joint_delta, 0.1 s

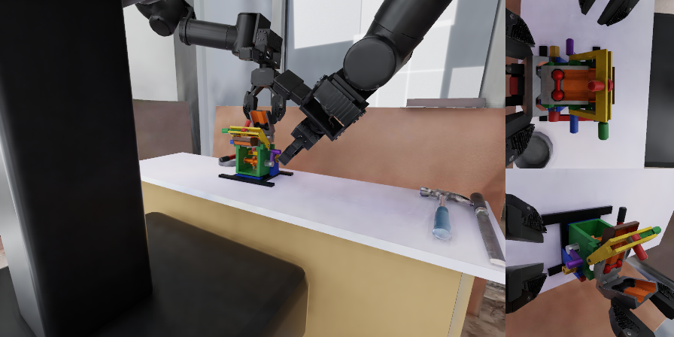R joints -14 -63 81 -98 1 -9 -15, 255 -148 94, 50 65 -57, 85 -24 47, 29. L joints -54 18 -81 -81 -34 -24 -84, 341 -8 167, -12 0 -99, -5 100 1, 65. Camera -368 -459 231, 80 55 -25, 57 -82 0

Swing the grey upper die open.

R500500500500500500500501 L465476481573549467511496
